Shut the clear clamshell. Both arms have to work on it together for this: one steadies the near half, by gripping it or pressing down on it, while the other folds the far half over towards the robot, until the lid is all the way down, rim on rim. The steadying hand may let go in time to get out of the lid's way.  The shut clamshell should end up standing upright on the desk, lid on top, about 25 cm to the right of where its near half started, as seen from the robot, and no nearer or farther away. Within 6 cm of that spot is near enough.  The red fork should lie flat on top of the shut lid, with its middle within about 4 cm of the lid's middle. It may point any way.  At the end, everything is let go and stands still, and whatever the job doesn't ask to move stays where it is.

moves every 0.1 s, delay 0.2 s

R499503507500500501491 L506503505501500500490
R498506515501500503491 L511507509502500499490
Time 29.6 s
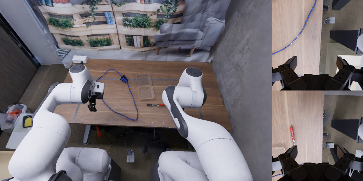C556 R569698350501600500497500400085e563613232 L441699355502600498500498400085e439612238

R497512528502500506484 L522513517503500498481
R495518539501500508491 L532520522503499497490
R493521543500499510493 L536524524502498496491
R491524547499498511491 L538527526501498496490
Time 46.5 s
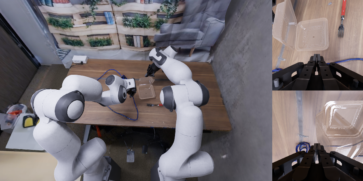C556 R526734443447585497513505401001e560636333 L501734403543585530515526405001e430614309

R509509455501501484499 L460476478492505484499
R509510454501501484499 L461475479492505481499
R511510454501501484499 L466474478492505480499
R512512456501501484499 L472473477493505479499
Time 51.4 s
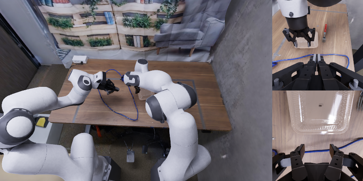C556 R504751417486599498516500401055e542628321 L471713394576564511514500401001e393621286

R536508513502507495500
R541502514502510496500
R548498513502510497500
R553497511501509497500
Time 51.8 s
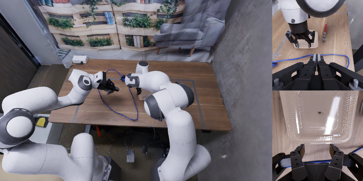C556 R509757419489599497513498401055e541631324 L472713394576564511514500401001e393621286

R544498506501507498500
R544498504501507498500
R545498501501508498500
R543498500501508498500
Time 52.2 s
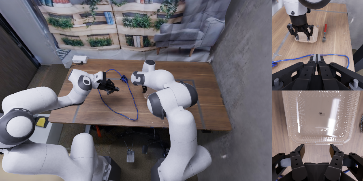C556 R522757423490599498504499400055e545631326 L471713394576564511514500401001e393621286

R547498498501510498500
R550497497501511499500
R546497495501511499500
R548496492500509500500
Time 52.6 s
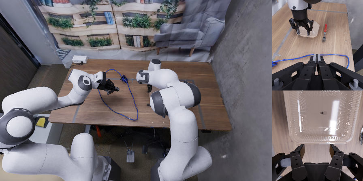C556 R533757425491600499497499400055e548631327 L471713394576564511514500401001e393621286

R549495488500507500500
R544494487501505500500
R546493484501503500500
R547492483
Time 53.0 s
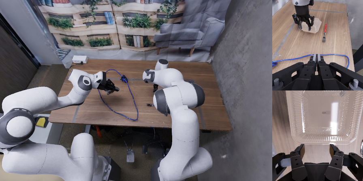C556 R545758426492600500489499401055e552631327 L471713394576564511514500401001e393621286

R543491482
R545491482
R546490482
R537486483
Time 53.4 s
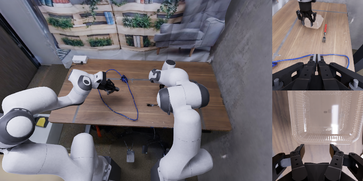C556 R560758425492600500487499401055e557630327 L471713394576564511514500401001e393621286

R527481484
R509471481501498501500
R495463477501496500500
R486464462500493499500
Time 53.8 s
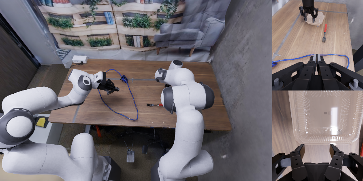C556 R570757424492600500487499401055e560628326 L471713394576564511514500401001e393621286

R483469449499491497500
R485477444499490496500
R488486438499489495500
R490492437500489494500
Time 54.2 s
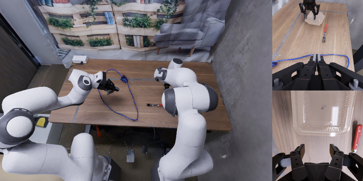C556 R566749420491600501492500400055e560623320 L471713394576564511514500401001e393621286

R492495438501488494500
R496496450501491495500
R497499456501492496500
R499501462501493496500
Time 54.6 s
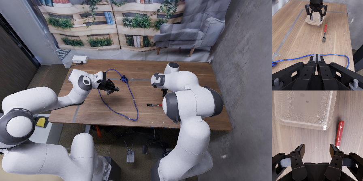C556 R561748408494600499501499400055e559618313 L471713394576564511514500401001e393621286

R499504465501494496500
R499504467502494496500
R499502470502495497500
R499499474502496497500
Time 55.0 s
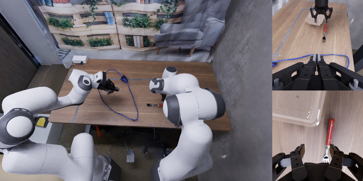C556 R558750400497600498506498400055e559615309 L471713394576564511514500401001e393621286

R500498477501497498500
R501498479501497498500
R501499480501497498500
R501500480502497498500
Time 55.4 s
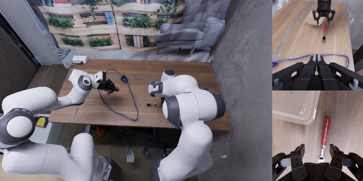C556 R557753396498600498509498400055e558615308 L471713394576564511514500401001e393621286

R501500480502497498500
R502499482502497498500
R502497484501497498500
R502495486501497498500
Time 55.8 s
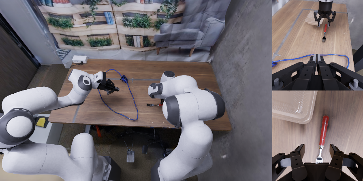C556 R556754394498600499510499400055e558615308 L471713394576564511514500401001e393621286

R503494487501497498500
R503494487501498498500
R503494487501498498500
R502494487
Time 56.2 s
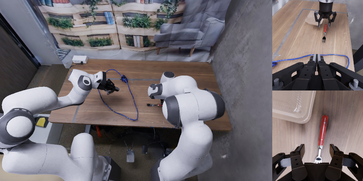C556 R556755394499600499511499401055e558615308 L471713394576564511514500401001e393621286

R502495489
R502496493
R502498497
R502500501
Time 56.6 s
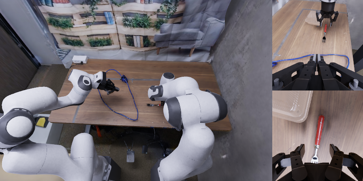C556 R556754391500600499513499401055e558614305 L471713394576564511514500401001e393621286

R501502503
R501502503
R500503503
R500503503
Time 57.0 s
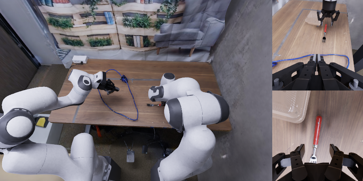C556 R557753390500600500512500401055e559613304 L471713394576564511514500401001e393621286

R500503503
R500503503
R500503503
R500503503
R500502503
R500502503
R500502503
R500501502
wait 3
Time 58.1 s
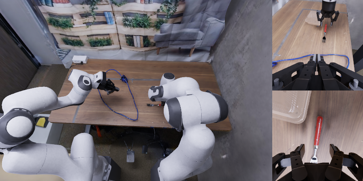C556 R557754390500600499512499401055e558613304 L471713394576564511514500401001e393621286

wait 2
R499506501500504500500
R498513503500508500500
R498525504500511500485
R497535506500513500485
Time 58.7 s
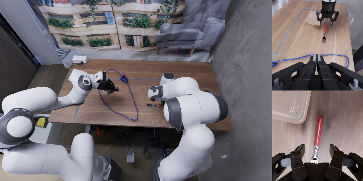C556 R557754391500600499510499401055e558614305 L471713394576564511514500401001e393621286

R497536505500510501482
R496534504500507502495
R494524504500504503500
R494515503500503503500
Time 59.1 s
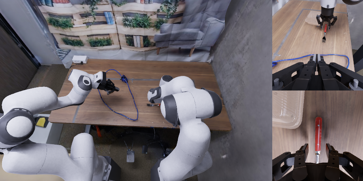C556 R558762391502600500501500400037e556617311 L471713394576564511514500401001e393621286

R494507503500502503465
R494502502500502503465
R494500502500502504467
R494500501500502504482
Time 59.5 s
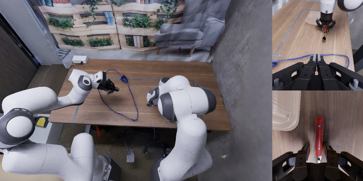C556 R558767392503600499500499400026e555620315 L471713394576564511514500401001e393621286

R495500500500502504485
R495500500500502503485
R497500500500501503485
hold
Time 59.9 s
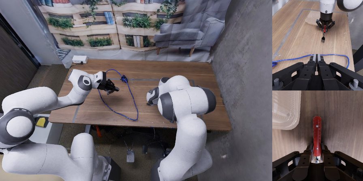C556 R557767392502600499498499400015e555620315 L471713394576564511514500401001e393621286

hold
hold
hold
R499496500
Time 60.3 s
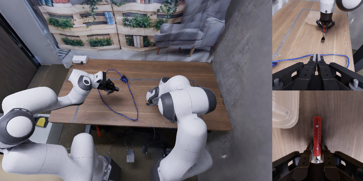C556 R556767392500600499498499400015e555620315 L471713394576564511514500401001e393621286

R498492500
R499478500
R501465500
R503447499500499500490
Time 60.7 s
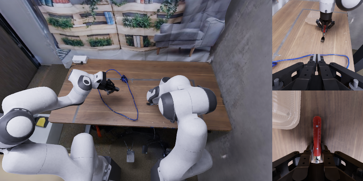C556 R556767393500600500498500400015e556619315 L471713394576564511514500401001e393621286

R506433498499498499490
R515432501499494498490
R521437503499491498490
R531456510499485497490
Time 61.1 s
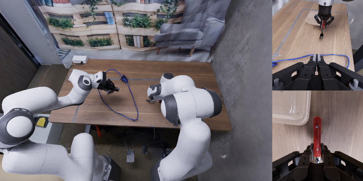C556 R556756396498600500499500400015e557616310 L471713394576564511514500401001e393621286

R540474515499481497490
R534489511498485496490
R536497514498484495490
R536500518498481495490
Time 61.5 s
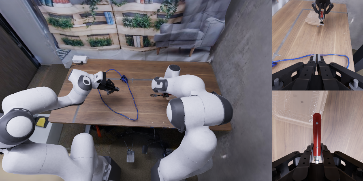C556 R562742400496600502513502401014e561612303 L471713394576564511514500401001e393621286

R529502515498485495490
R533502519497484496490
R536501522497482496490
R530501518497485496490
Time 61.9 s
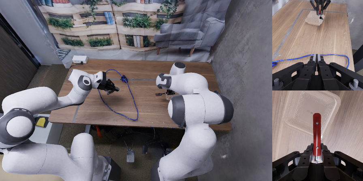C556 R571741405497600503529503404014e563613306 L471713394576564511514500401001e393621286

R532500521497484497490
R531501521497484497490
R527501518497486497490
R525503517498489498490
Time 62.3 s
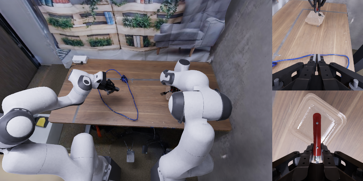C556 R579741410498600502543503410014e564616310 L471713394576564511514500401001e393621286

R521504515498491498490
R518505513497493498490
R515504510497494499490
R512503509497495499490
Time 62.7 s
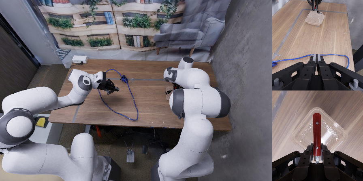C556 R588742416499600502555502417014e566619315 L471713394576564511514500401001e393621286

R509502506498497499490
R508502504498498499490
R507502503
R508503503
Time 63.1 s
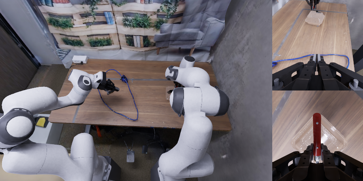C556 R591743419499600501559502419014e568621318 L471713394576564511514500401001e393621286

R509503504498499499490
R507502503
R505501502
R503500500
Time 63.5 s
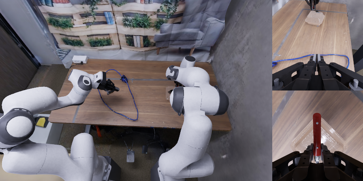C556 R593744421500600502560501420014e568622319 L471713394576564511514500401001e393621286

R502499499
R501499498
R502499498
R502499499
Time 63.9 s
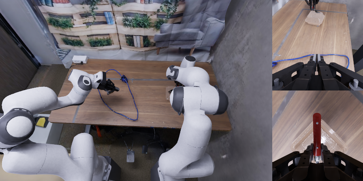C556 R593744421500600501560501420014e568623320 L471713394576564511514500401001e393621286

R502500499
R502500499
R502501499
hold
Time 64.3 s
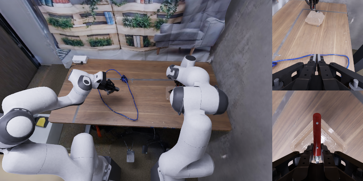C556 R593744421500600500560500420014e568623320 L471713394576564511514500401001e393621286

hold
hold
hold
hold
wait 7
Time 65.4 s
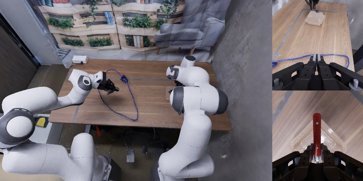C556 R594744421500600500561500421014e568623320 L471713394576564511514500401001e393621286

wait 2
R500502501
R500505503
R500510504
R500514505
R500515505
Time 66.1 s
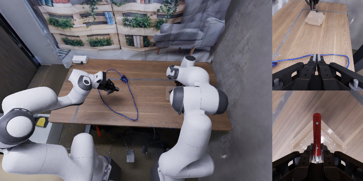C556 R594744421500600499560499420014e568623321 L471713394576564511514500401001e393621286

R500514506
R500511506
R499508506
R499505505502500501536
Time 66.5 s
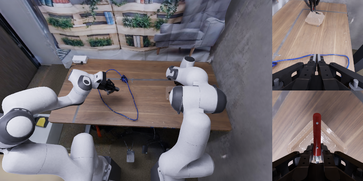C556 R594747421501600498560498420014e568625322 L471713394576564511514500401001e393621286

R498503505502500501536
R498502505502500501536
R498502504502500501525
R498503504502500501514
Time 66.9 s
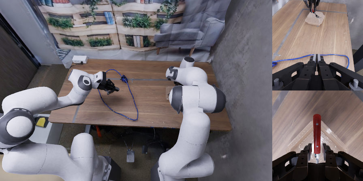C556 R594749421501600498560498420031e568626323 L471713394576564511514500401001e393621286

R498503503
R498503502
R497502501
R498501500
